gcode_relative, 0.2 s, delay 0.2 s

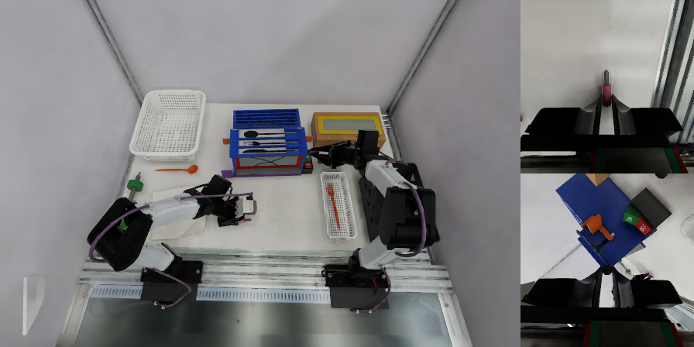R 397 -182 159, 58 61 -54, -65 -4 -76, 18. L 183 101 18, 5 -61 -79, -100 -8 0, 17. Camera -171 2 960, 51 2 -86, 3 -100 0

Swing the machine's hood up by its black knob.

T1 G91 G1 X5.8 Y0.1 Z19.7 A0.0 B-1.0 C0.0 S0.0
T2 G91 G1 X0.2 Y-0.6 Z3.7 A0.0 B0.0 C0.0 S35.6
